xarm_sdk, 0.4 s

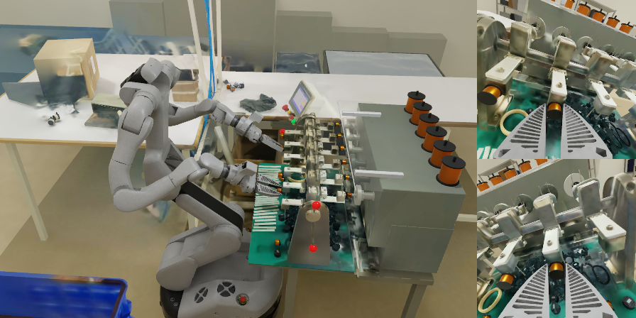R 535 -155 234, 88 15 -44, 0 -95 -31, 28. L 536 172 237, 88 -15 -45, 0 -95 31, 28. Camera 515 -1549 1341, -9 82 -56, 99 11 0
right.set_servo_cartesian([535.1, -155.1, 233.8, -144.6, -57.1, -30.7])
right.set_gripper_position(198)
left.set_servo_cartesian([536.0, 172.1, 236.5, 145.5, -57.0, 29.9])
left.set_gripper_position(197)

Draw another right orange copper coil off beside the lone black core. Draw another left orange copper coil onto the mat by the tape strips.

right.set_servo_cartesian([507.9, -154.3, 234.5, -144.6, -57.1, -30.7])
right.set_gripper_position(120)
left.set_servo_cartesian([509.2, 171.7, 236.9, 145.3, -57.1, 30.0])
left.set_gripper_position(121)
